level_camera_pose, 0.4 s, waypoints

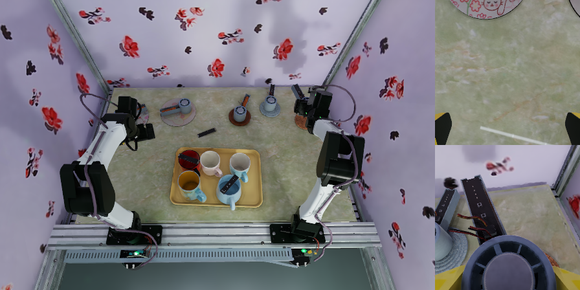R 400 817 693, 11 52 85, 99 2 -14, 58. L -322 818 520, -13 92 37, 96 3 27, 93. Camera 960, 1 86 51, 100 -1 0
R600704423511552585599502486058 L420705380487592537596503527093

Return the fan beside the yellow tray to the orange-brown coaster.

R608708426522550584597500474017 L418698383491585553599501515093
